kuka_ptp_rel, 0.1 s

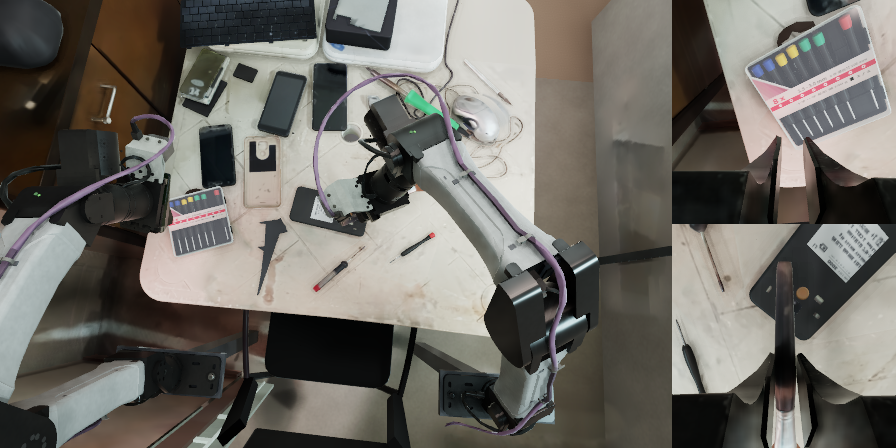R joints 30 125 102 -68 -27 -90, 338 -61 63, -24 38 -89, 86 51 -2, 17. L joints 5 85 57 -44 5 14, 286 330 93, 33 -5 -94, -17 -99 0, 18. Camera 157 -6 766, 20 2 -98, 7 -100 -1

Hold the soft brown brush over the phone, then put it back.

R: PTP_REL {A1 -1.49, A2 -0.59, A3 -1.28, A4 -0.13, A5 0.24, A6 -1.51}
R: GRIP(0.0)
L: GRIP(18.0)
